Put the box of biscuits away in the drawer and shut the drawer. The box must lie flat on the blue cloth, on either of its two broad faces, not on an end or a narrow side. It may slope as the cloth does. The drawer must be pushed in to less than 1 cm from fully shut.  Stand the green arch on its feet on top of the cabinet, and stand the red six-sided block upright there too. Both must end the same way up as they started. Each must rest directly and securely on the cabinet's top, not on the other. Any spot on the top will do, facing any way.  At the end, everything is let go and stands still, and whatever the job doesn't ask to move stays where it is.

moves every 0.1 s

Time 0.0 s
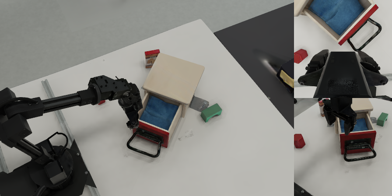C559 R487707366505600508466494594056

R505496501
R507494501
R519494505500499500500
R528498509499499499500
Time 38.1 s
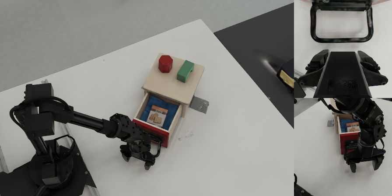C559 R492731342500600499408500539055

hold
hold
hold
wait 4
R504499505500499499500
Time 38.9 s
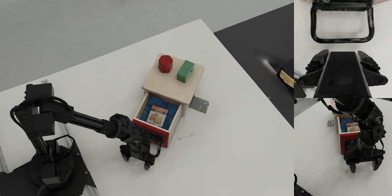C559 R492731342499600499408500539055

R508498510
R512499521
R513500531499498500500
R515500535
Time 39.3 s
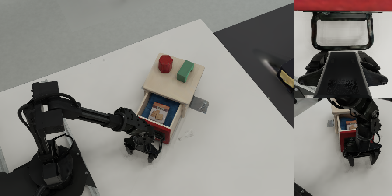C559 R495732349499600499408499539055

R516499538
R514499534
R512499531
R510499526
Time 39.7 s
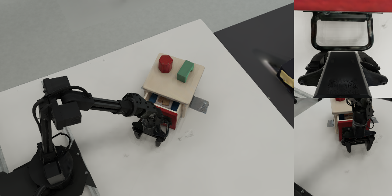C559 R500732361499600499408499538055

R509498522
R507499518499499499500
R505499515
R504498513
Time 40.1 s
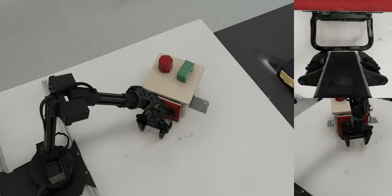C559 R503733367500600499408500538055

R503498511
R503498511
R503498510
R503498511
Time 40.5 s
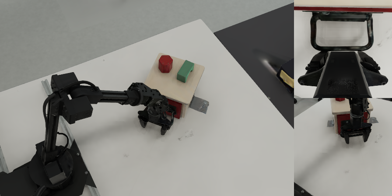C559 R504733370500600499408500538055

R503498510
R502498508
R500498505
R500498504
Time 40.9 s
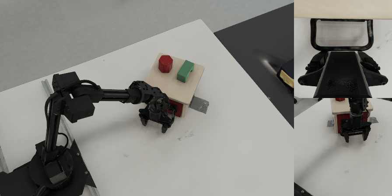C559 R504733371499600498408500538055

R501498504
R501498504
R500498504
R500498503
R500498503
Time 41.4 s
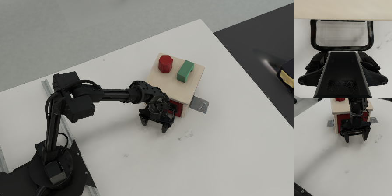C559 R504733371499600498407500538055

R501498503
R501499502
hold
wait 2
R492493495
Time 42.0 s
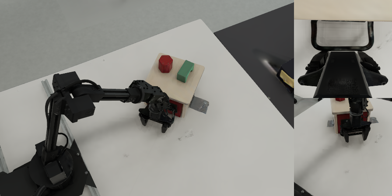C559 R504732371499600497407500538055

R485486490
R475475482
R469469475500500501500
R474474475
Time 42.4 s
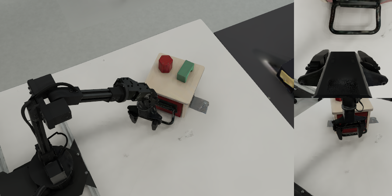C559 R496722368502600500407502537055

R481482481
R490492486
R495498490
R498501492498501502500
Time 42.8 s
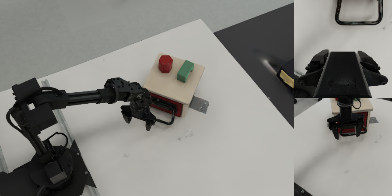C559 R493718366502600500407502537055

R498502492498501502500
R498502492
R498502492
R498501494
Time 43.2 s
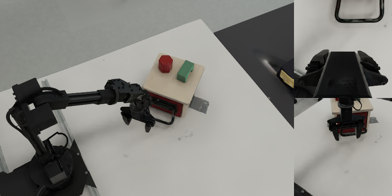C559 R492719365501600499407501538055

R499500497
hold
hold
hold
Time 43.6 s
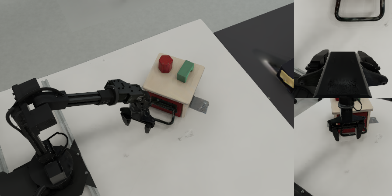C559 R492719364500600499408501538055

hold
hold
hold
hold
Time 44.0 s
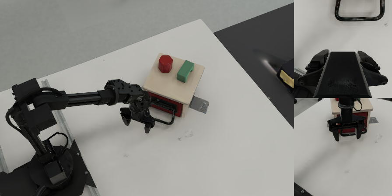C559 R492719364500600499408501538055

hold
hold
hold
hold
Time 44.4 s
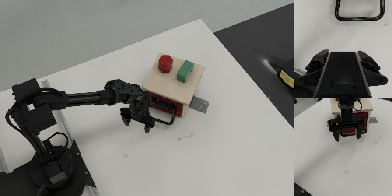C559 R492719364500600499408501538055

done
